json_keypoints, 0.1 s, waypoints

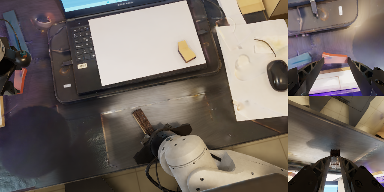R 251 -16 33, 47 17 -87, -32 95 1, 23. L 474 302 47, 0 0 -100, -99 17 0, 67. Camera 102 39 817, 31 -7 -95, -23 -97 0
{"right": {"points": [194.8, -36.1, 137.5, 257.9, -36.2, 33.2, 244.2, 4.4, 33.7]}, "left": {"points": [474.0, 302.4, 167.1, 431.2, 309.5, 47.1, 516.8, 295.1, 47.1]}}

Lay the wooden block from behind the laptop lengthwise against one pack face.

{"right": {"points": [196.8, -34.8, 132.9, 258.0, -29.5, 28.7, 248.3, -1.2, 28.7]}, "left": {"points": [474.9, 302.1, 171.0, 437.2, 308.4, 50.9, 513.6, 296.0, 51.2]}}
